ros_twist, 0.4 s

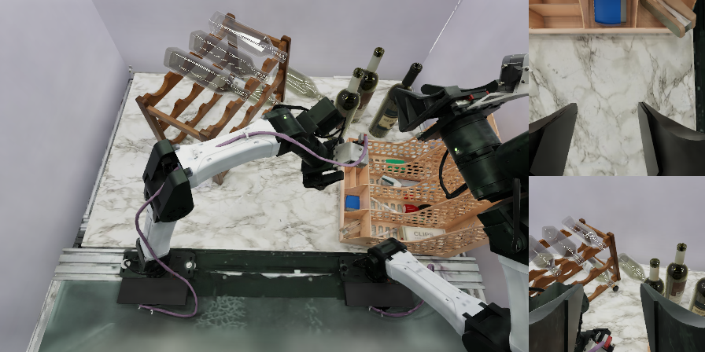R 201 -229 500, 94 30 13, 31 -94 -12, 55. L 207 -142 178, -7 -64 -77, -99 12 -1, 57. Camera -146 20 843, 47 -1 -88, 2 -100 2

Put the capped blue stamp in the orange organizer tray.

right_twist: {linear: {x: 0.000, y: 0.000, z: 0.000}, angular: {x: 0.00, y: 0.00, z: 0.00}}
right_gripper: {position: 0.055}
left_twist: {linear: {x: 0.001, y: 0.000, z: 0.004}, angular: {x: 0.00, y: 0.00, z: 0.00}}
left_gripper: {position: 0.058}
